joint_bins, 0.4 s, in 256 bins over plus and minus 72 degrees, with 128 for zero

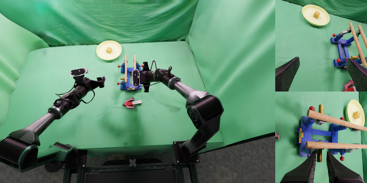R joints 23 99 -65 29 25 -97, 386 -71 128, 45 44 -78, 86 2 51, 20. L joints -20 77 -39 58 1 -85, 354 173 165, 76 -28 -59, -8 -94 34, 98. Camera -89 -36 883, 45 -2 -89, -3 -100 1

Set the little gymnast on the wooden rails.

121 121 137 107 117 157 154 118 134 117 75 158 122 252
